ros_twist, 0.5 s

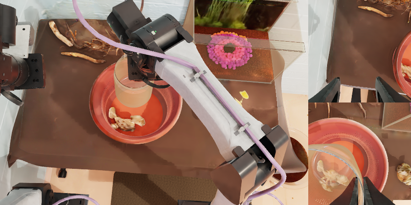R 323 -23 243, 32 -9 -94, 9 -99 13, 5. L 271 247 280, 40 5 -91, 14 -99 0, 39. Camera -3 2 870, 36 -5 -93, 5 -100 7

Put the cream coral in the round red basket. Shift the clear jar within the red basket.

right_twist: {linear: {x: 0.003, y: 0.007, z: -0.028}, angular: {x: 0.00, y: 0.00, z: 0.00}}
right_gripper: {position: 0.000}
left_twist: {linear: {x: -0.004, y: 0.031, z: 0.019}, angular: {x: 0.01, y: -0.07, z: -0.11}}
left_gripper: {position: 0.040}
